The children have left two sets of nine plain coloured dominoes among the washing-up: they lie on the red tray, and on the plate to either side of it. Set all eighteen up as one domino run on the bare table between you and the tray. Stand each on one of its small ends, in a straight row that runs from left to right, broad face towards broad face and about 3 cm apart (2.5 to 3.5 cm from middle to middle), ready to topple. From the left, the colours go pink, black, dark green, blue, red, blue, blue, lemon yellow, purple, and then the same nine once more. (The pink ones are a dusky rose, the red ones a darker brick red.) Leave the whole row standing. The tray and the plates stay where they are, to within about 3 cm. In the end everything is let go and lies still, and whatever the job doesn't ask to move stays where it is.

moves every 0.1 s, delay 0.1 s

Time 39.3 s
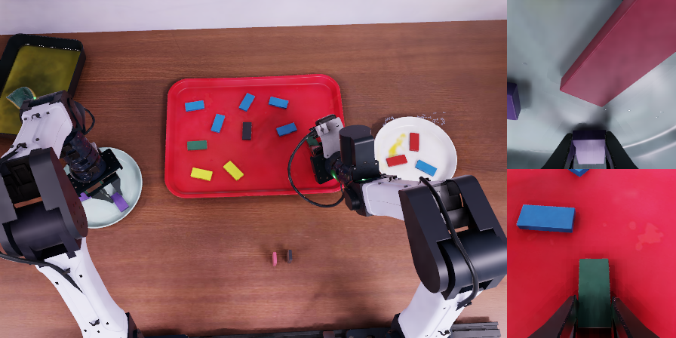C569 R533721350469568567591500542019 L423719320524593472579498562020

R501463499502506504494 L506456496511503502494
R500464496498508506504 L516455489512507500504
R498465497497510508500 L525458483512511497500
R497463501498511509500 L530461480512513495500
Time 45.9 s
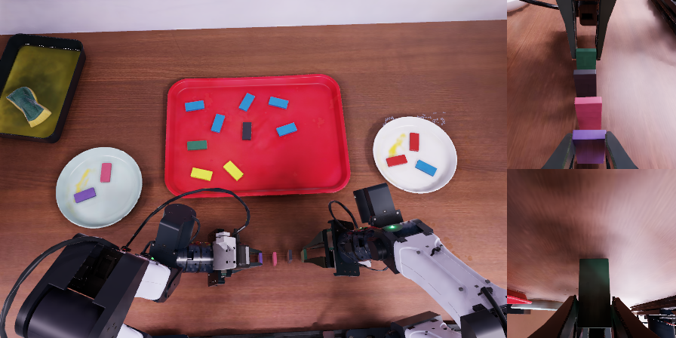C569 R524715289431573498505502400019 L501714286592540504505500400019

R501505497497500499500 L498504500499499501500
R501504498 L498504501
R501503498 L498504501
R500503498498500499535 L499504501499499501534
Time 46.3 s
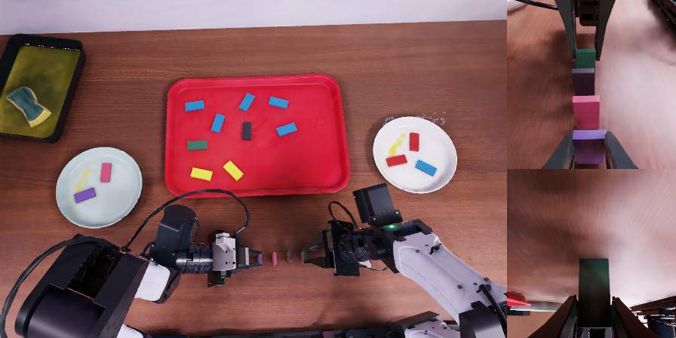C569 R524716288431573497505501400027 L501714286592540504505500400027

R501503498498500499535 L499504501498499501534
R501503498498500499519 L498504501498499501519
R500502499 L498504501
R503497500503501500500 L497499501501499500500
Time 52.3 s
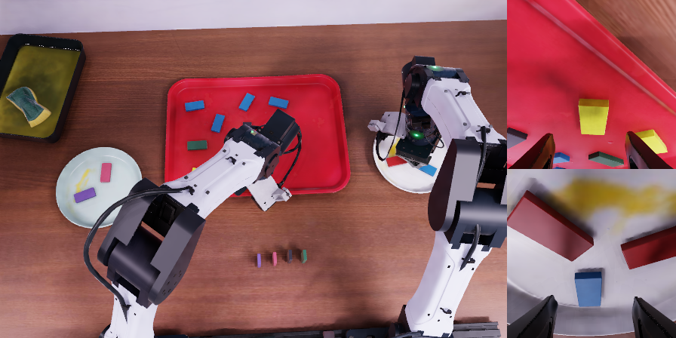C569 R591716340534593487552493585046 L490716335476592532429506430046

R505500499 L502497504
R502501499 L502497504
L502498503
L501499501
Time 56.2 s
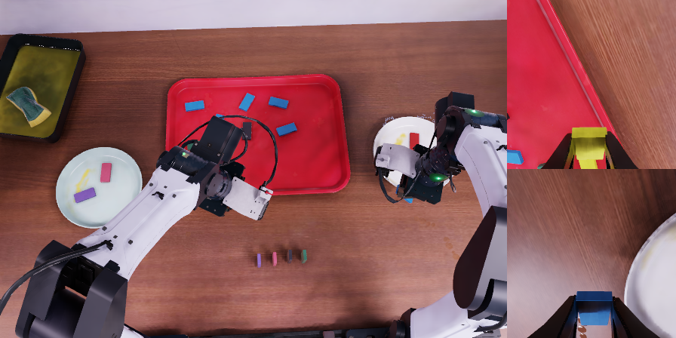C569 R572707315479598497533510594019 L488705317526594520465528411019

R461486478511490524500 L504489468490489473500
R461486478512490524500 L504490467490490473500
R462487478512490525500 L504491467490490472500
R462487478512490525500 L504492466489491472500
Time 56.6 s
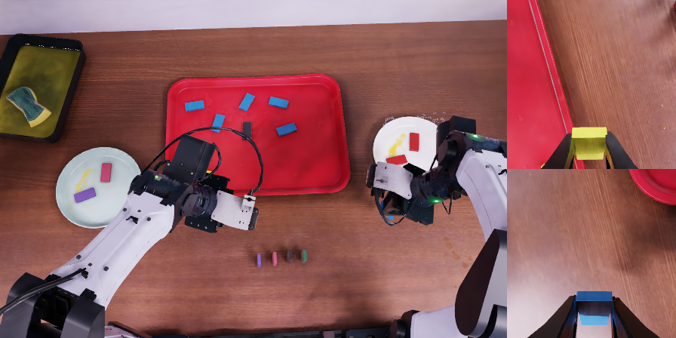C569 R562707307458591498523512597019 L487705309546587516482527406019

R462489479512491525500 L506493466489492472500
R461489479513491525500 L507494466488493472500
R462489480513491525500 L508495465488494472500
R462490480513491525500 L508496465488495472500
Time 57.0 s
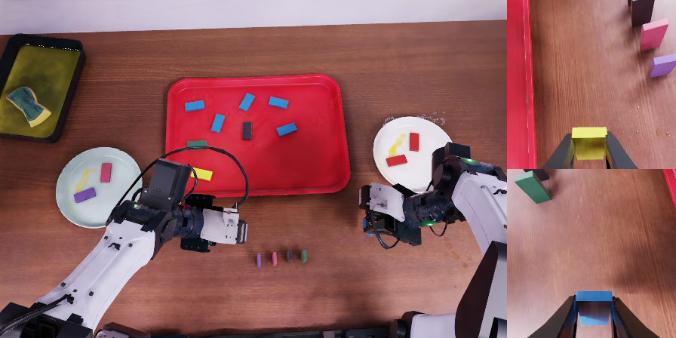C569 R552708298438579498513512598019 L487706299565575513495521402019

R463492482513492525500 L510499466488496472500
R463493482513492525500 L512501467487497472500
R464494484513492524500 L512502472487499475500
R466496485511493522500 L510503476486500479500
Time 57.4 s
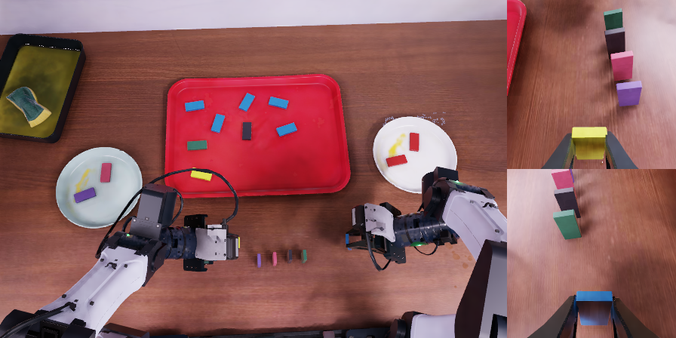C569 R541711291421561500504505600019 L491709291583555511503515401019

R471496487509494519500 L507504480487500483500
R477496490508495516500 L505502484489500486500
R481497493507496514500 L503501487490500489500
R483497495506496512500 L502500490491500491500
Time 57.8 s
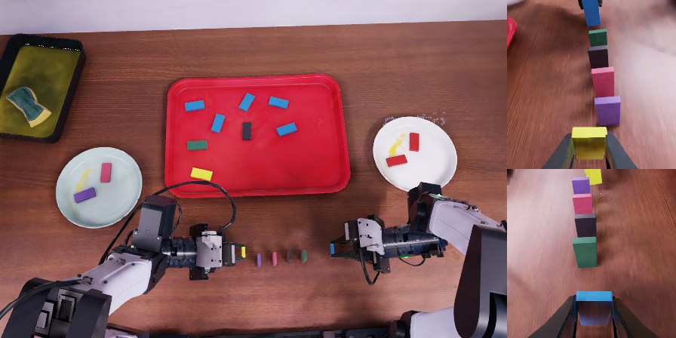C569 R536713289414551499500501600019 L493712289588546507504508400019

R485497495506496511500 L501500492493500493500
R487495496505497509500 L500499493494500494500
R489496496505498508500 L500500493495499495500
R490497498505498506500 L500501493496499496500
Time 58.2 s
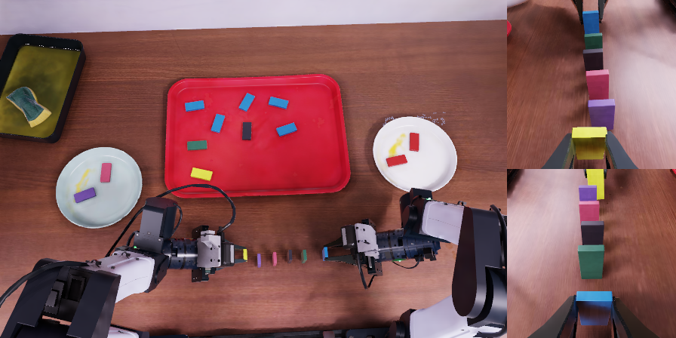C569 R534715288411545498497499600019 L493713288590542506504506400019

R490499497504498506500 L500503493495499496500
R491497497503498505500 L500502493495500497500
R493494497502499504500 L500500493496500497500
R495494497503499503500 L500498493497500497500
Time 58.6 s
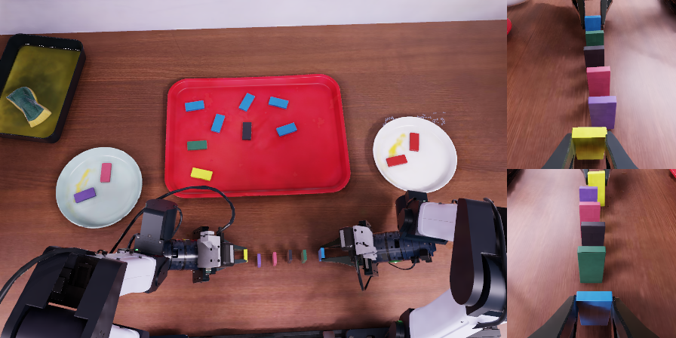C569 R532716288410543498497498600019 L493714288591542506505504400019

R495494497503499503500 L500498493497500498500
R495494498503498502500 L499498493496501498500
R495494498503498502500 L499497494497500498500
R496494499503499502500 L500496496
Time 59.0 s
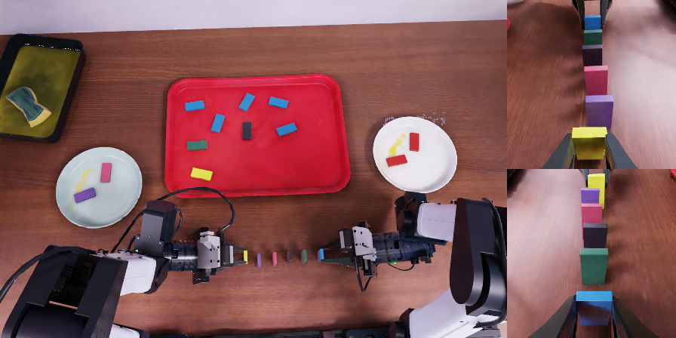C569 R532716287409542497496498600019 L493715287591541505505501400019

R498494500503500502500 L500496498
R499495501 L500496500
R499497502 L500497501
hold
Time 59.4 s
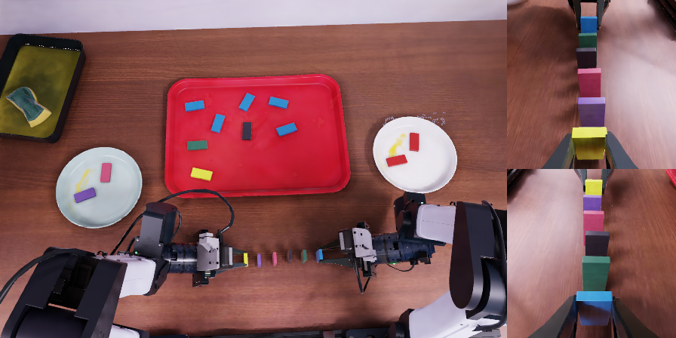C569 R531715287408540498496495600019 L494714286592540505505501400019

hold
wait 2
R501501501 L500503500499500500500
R501502502499500500500 L500505500497500501500
R501503501497500500500 L500507498496500501500
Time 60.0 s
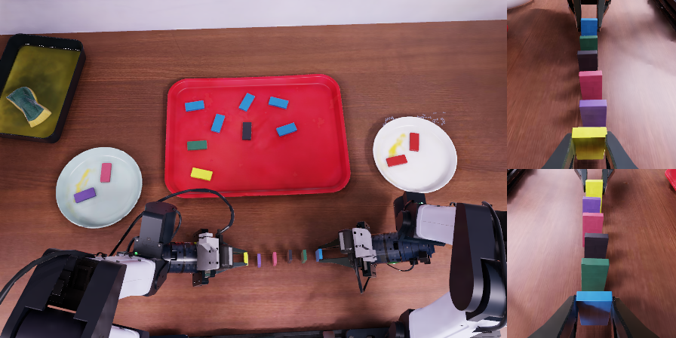C569 R531715287408540498496495600019 L494713287592540505505502400019

R501505500496500500500 L499509498495500501500
R500506499495500500500 L499508498495500501500
R500506498495500500500 L500506499496501501500
R501505499495500500500 L500504500
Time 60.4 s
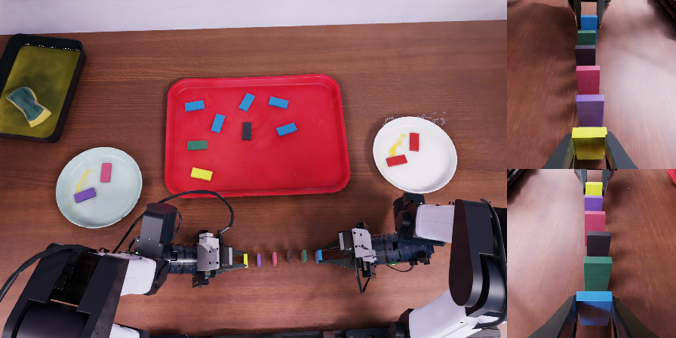C569 R531716287408540497496497600019 L493715286591541504505498400019

R501505500496500500500 L500504501
R501504500497500500500 L501502503500500500534
R501503501 L501502503500500500534
R501503501498500500535 L501502503501500501519
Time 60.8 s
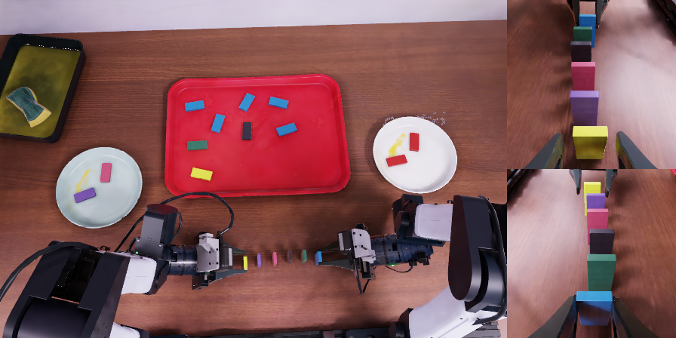C569 R531716286408540497496499600019 L493716285591541503505496400052

R501503501498500500535 L501501503
R501502502499500500519 L499497504503499500500
R501500503 L497493503505498500500
R504496504503502499500 L494487504508496499500
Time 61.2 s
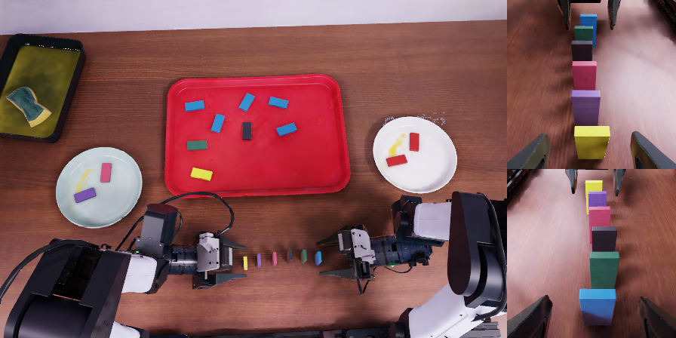C569 R531717286408539496496501600053 L493716286591541503505497400053

R507492504506504499500 L491482504511495498500
R513486508507509498500 L490483502509495499500
R517483510508513497500 L490484502507496500500
R522483513502518497500 L493483508503497502500
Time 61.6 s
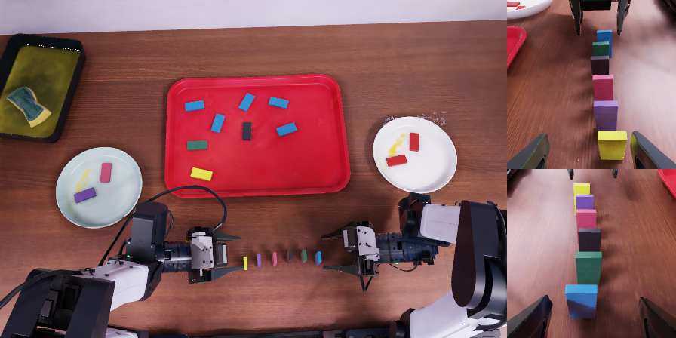C569 R535712291409541509506491599053 L490709288591539512511506401053

R525485516497521498500 L495481515502497503500
R527488520492523499494 L500477531504497503500
R527490521491524499494 L503477541505496504500
R528492525491525499495 L506482544502495505494
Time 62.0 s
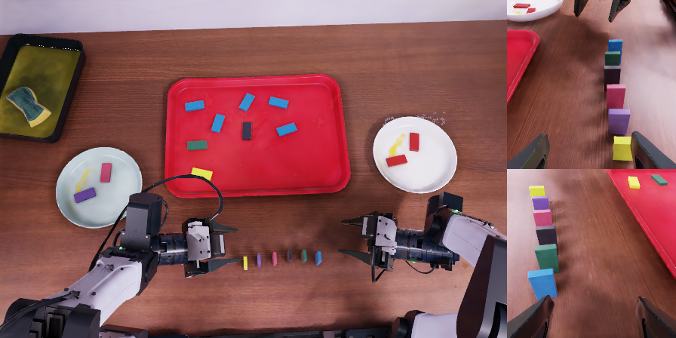C569 R543708297413542527526491596048 L490702295590540514512508401053

R528493527490526500500 L509489543499494506494
R527496526487527501500 L512494541496494507495
R527498525486528502500 L514497541495494507500
R527501524485529503500 L515498542496493507500
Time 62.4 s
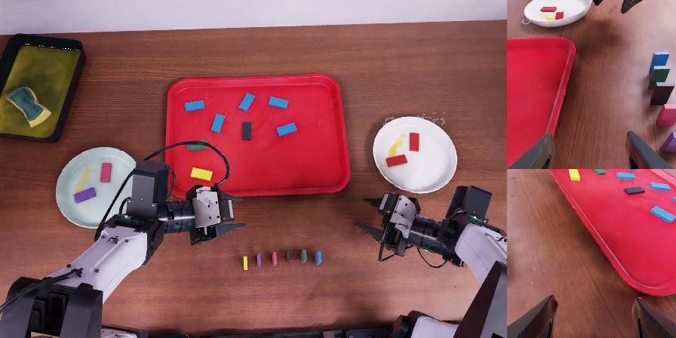C569 R553704311426544550551489585046 L494699311587545518516508402046

R527503524484529504500 L515499542496493506500
R527506524484530504500 L516501541496493506500
R529507525484531504500 L516502542496493506500
R530508526485531504500 L517503541496493507500
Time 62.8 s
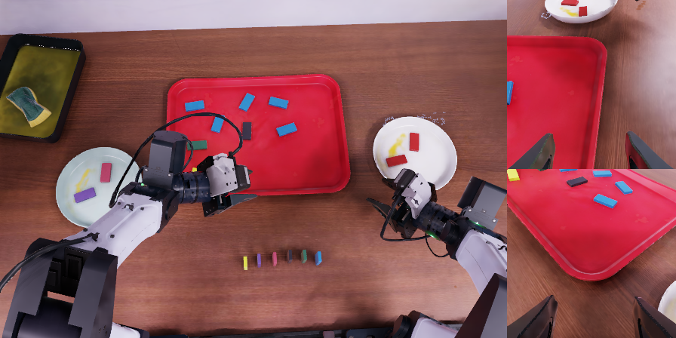C569 R561703320439547563569493572046 L499698323584550521520507402046

R530508527486532503500 L517503542496493507500
R531510528487532503500 L518504542496494506500
R531511530488532502500 L518506542497494506500
R533511533489532502500 L518508541497493506500
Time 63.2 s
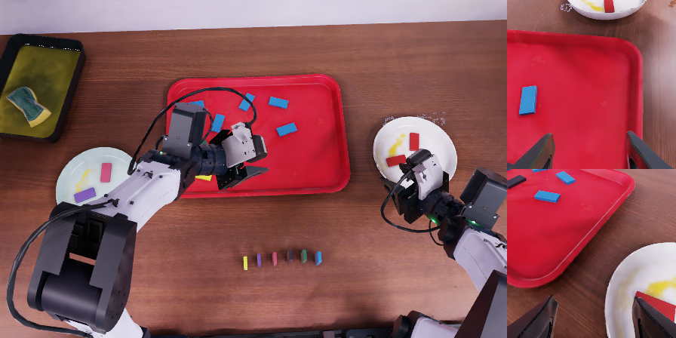C569 R570705330459553574588501548046 L505700339580556523525504403046

R535506536491532500500 L518509540497493506500
R537504538493532499500 L518511540497493506500
R538504538495533498500 L518513540497494506500
R537507536495532498500 L517516537497494506500
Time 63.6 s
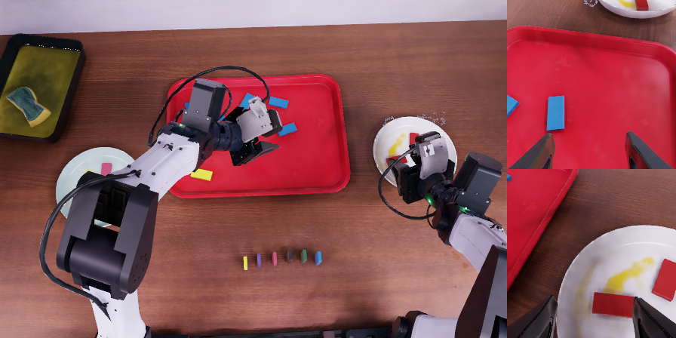C569 R578708341480559578597502524046 L510703352576561525529503404046

R535507531496530498500 L515517532498494506500
R531504525497526498500 L512515524498495505500
R527503521499523498500 L509516518498495504500
R522503518500519498500 L507516514499496504500
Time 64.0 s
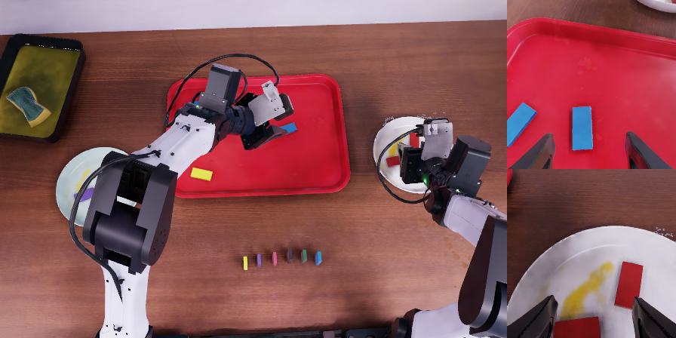C569 R584711348495563577600502505046 L513707359573564526532503405046

R519504516500517498500 L506516511498496504500
R517502513500515498500 L506514509499497503500
R514498511502512498500 L506509506499498502500
R512497510502510498500 L505508504
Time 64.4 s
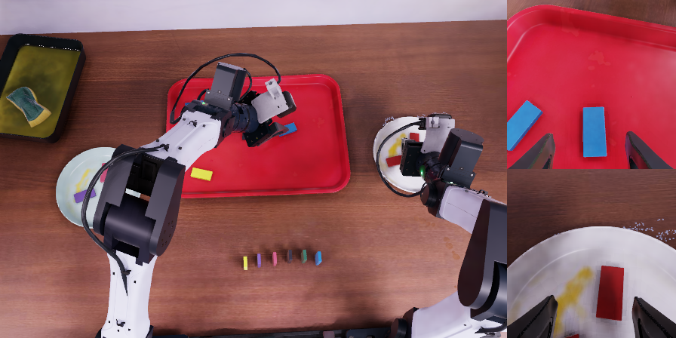C569 R587714351504565576600501494046 L514712362570566527534502406046

R510500509502509498500 L505507503
R509501508502508498500 L505509502500498502500
R509502508502508498500 L505510503
R509501507502507498500 L505509502
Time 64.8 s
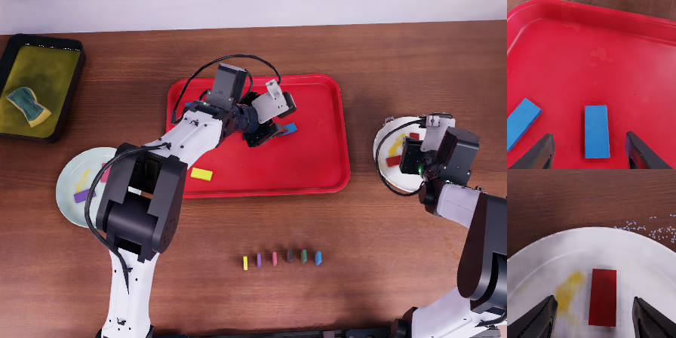C569 R588716352507565575599501490046 L514713362570566527534503406046

R507498507502506498500 L505508501
R507495506502505498500 L504506501
R506493506503505498500 L504504501
R506493506503505498500 L504504501
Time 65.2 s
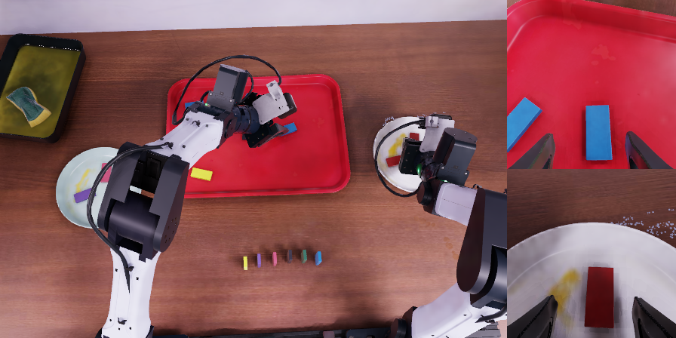C569 R588718352508566575599500488046 L514714363570566527534503406046

R506493506503505498500 L504504501
R505494506502504499500 L504504501
R505495505502503499500 L502501501
R504497503 L501499502
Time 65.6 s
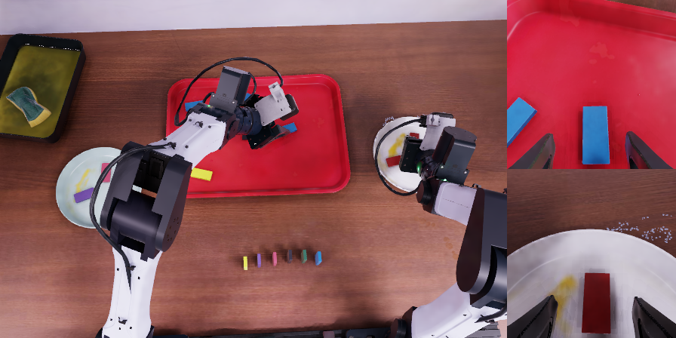C569 R589716353511564576599500486046 L515716362569567527535502406046

L500498502
L500498501
hold
hold
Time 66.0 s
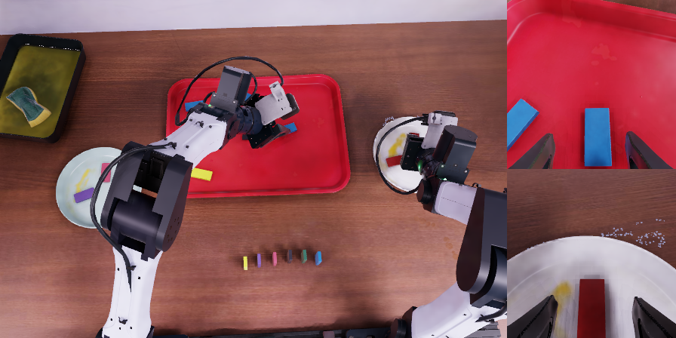C569 R590716353512564576599499485046 L515715363569567528535503406046

hold
R498508498498500501500 L500508498498500500500
R498516496496500501500 L500516496496500501500
R497519495494500501500 L500520495495500501500
R498517495495500501500 L499520494495500501500
R498510497497500501500 L500513495497501501500
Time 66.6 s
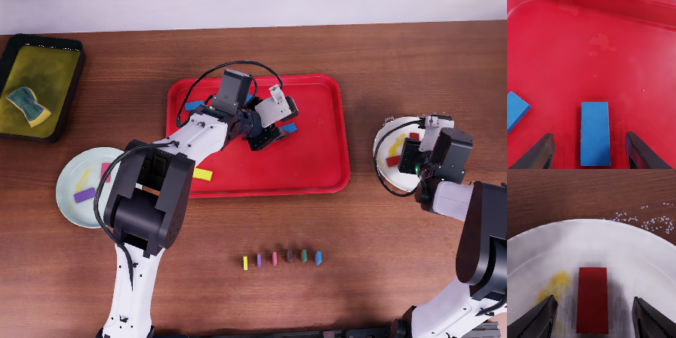C569 R589721352512567573599500485046 L515720362568569526536500407046

R499507498 L500507497
R499503499 L501505497
R499504498 L501503497
R499504498499499500494 L501503497499501500494
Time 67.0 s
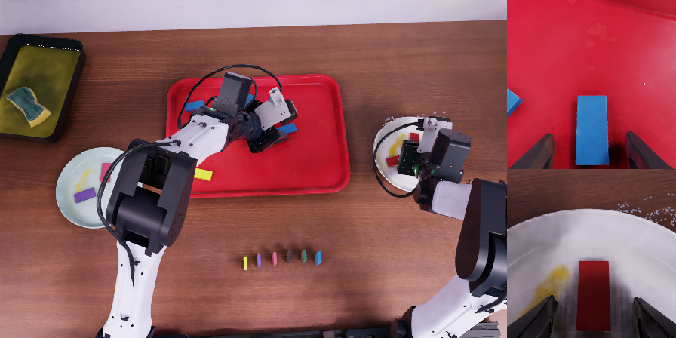C569 R589722352512568572599500484046 L515721362568569525536499407046

R499504498498499500494 L501503497499501500494
R499504498498499500488 L501503497499501500488
R499504498498499500488 L501503497499501500488
R499502498499500500488 L500502498499501500488
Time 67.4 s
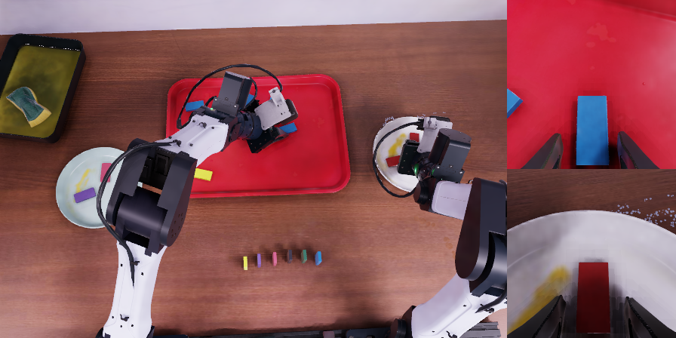C569 R590722352512568573599500484030 L515721362568569525536499407030

R499501498499499500488 L501501498499501500488
R499492500501499500488 L501489500502501499488
R500483503504499499488 L502478502504501498488
R500479502505500499490 L501472501505500498489
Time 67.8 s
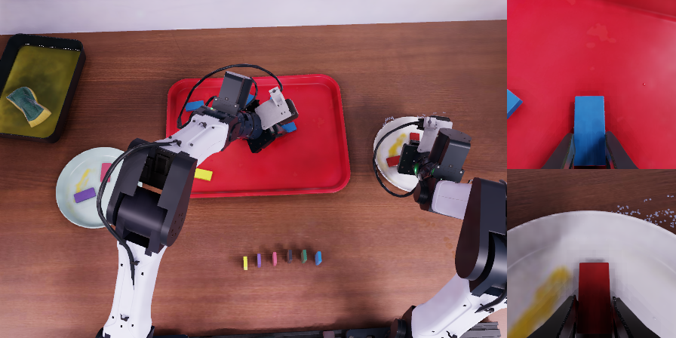C569 R590722352512568573599500484019 L515721362568569525536499407019

R499475502506499499494 L501467500506500498494
R498471499505500500494 L499460497502497497494
R497471496503501501494 L497455493498493496494
R494470493500504505504 L494456488491487495504
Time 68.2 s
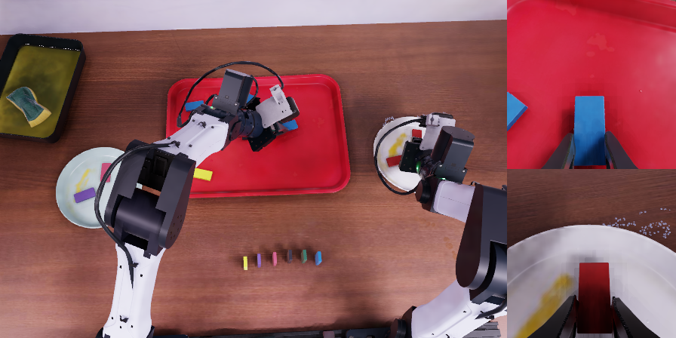C569 R589717352512567573599500484019 L515716362568568526537499407019

R493469492498506508500 L491461483486484494500
R492465493498508509500 L488468480483481494500
R493461495499510510500 L487471478482480494500
R492462493499511510500 L486473476481479495500
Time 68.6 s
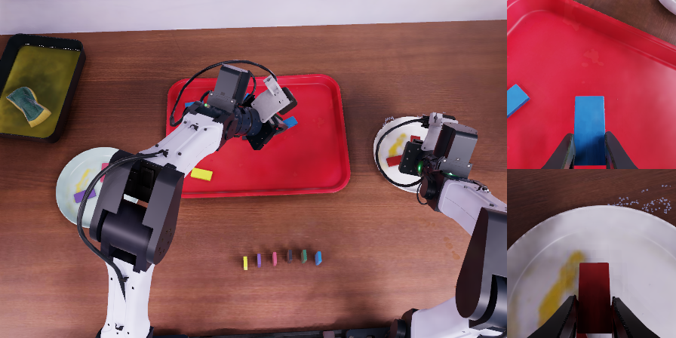C569 R585712345509577563597508477019 L513707356567569526552480417019

R492465491499512511500 L485474476481479495500
R491468489498512511500 L485476475482479494500
R490470488497512512500 L484478475482479494500
R489472488498511511500 L483482473481479495500
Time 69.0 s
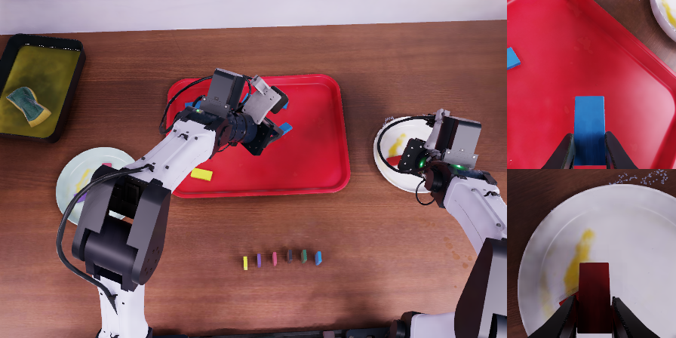C569 R582707340506583555593515467019 L510703349566571525563464431019

R488474488498511511500 L483484474481479495500
R487476487497511512500 L482485474481478495500
R486478486497511512500 L482487474481478495500
R485479486497511513500 L481488473480478495500
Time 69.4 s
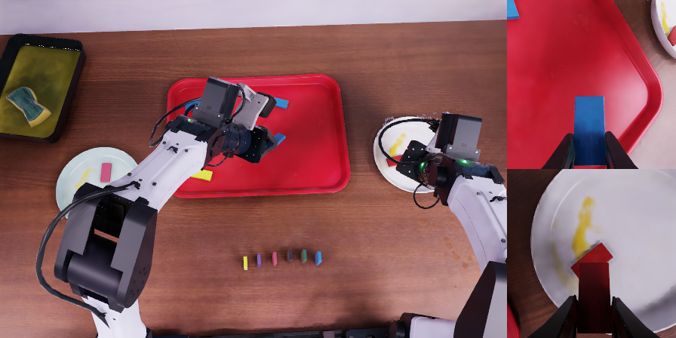C569 R578704332502590544586521453019 L506700340565573522573448456019

R484480486497511513500 L481489473480478495500
R483481486497511514500 L481490473481478495500
R482483486497510514500 L481491473481479495500
R481484485496510514500 L480493473481479496500
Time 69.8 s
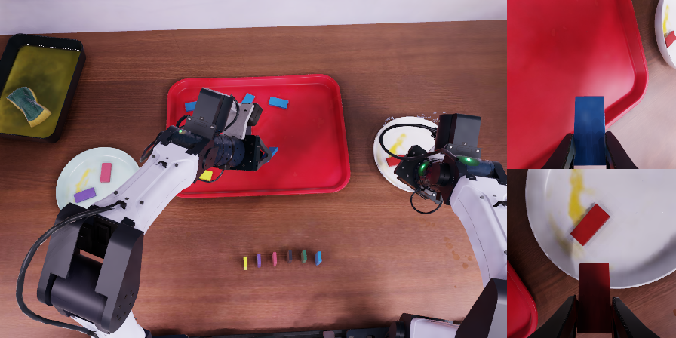C569 R574702325496594534577524441019 L503699332564575518577439482019

R480485485496510514500 L480494473481478496500
R480485485496510514500 L479494474481478495500
R480486485496511514500 L479495473480478495500
R480487485496511514500 L479496473480478495500
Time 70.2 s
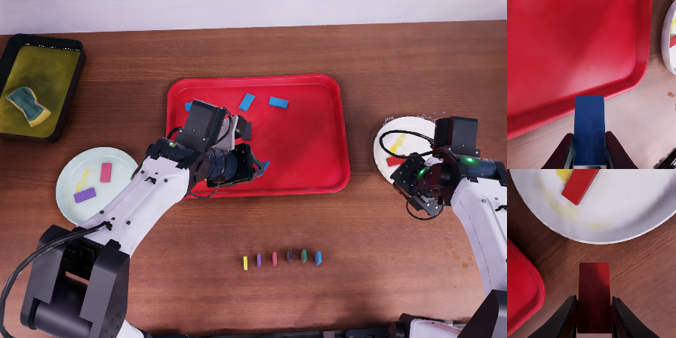C569 R569702319489596525569526432019 L499698325563576516576436506019

R479488485496511514500 L481497472480478495500
R478489484495510515500 L482497472480478494500
R478491482495510515500 L482498471480478494500
R478494481494510515500 L482499470480478494500
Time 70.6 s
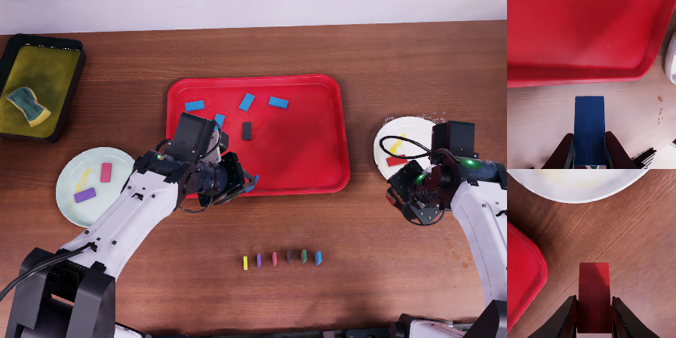C569 R564701313479596518558527423019 L495698317563577513570437534020

R477496479493511515500 L483500470480478495500
R476500476491511515500 L484501470480478495500
R476503473490511515500 L484502470480478495500
R476505473490510515500 L484503470479478495500
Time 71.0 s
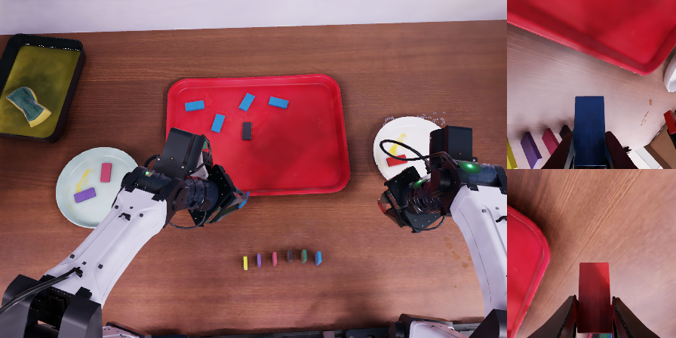C569 R559700308470594513546527415019 L491699309564576511558443558019

R475505472490510516500 L484504470479478495500
R475506473489511516500 L485505470479478494500
R474506473489511516500 L486507469480478494500
R474507474489511516500 L488508469479478494500
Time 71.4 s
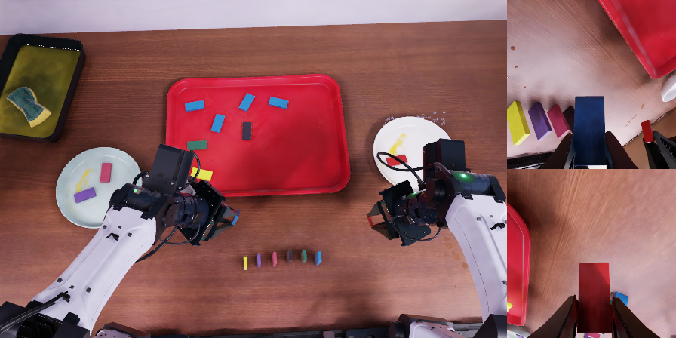C569 R553703301459591507534522409019 L488700301565576508542455578020

R474507474489511516500 L489509469479478495500
R475509476489511516500 L490512471479478495500
R475510479490511516500 L491514471479478495500
R476511481490511516500 L493518474479478494500
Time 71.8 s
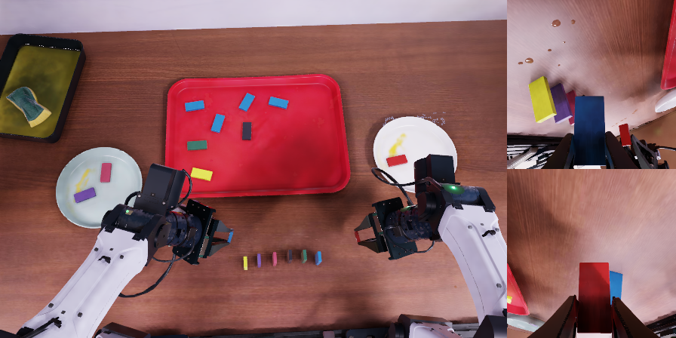C569 R546707294447585501521514403019 L486704291567574506522472594020

R478511483490510515500 L496518478481479495500
R482509486492508513500 L496515483484483496500
R484509488492507511500 L498513486485485496500
R486509488492506510500 L499512488488488496500
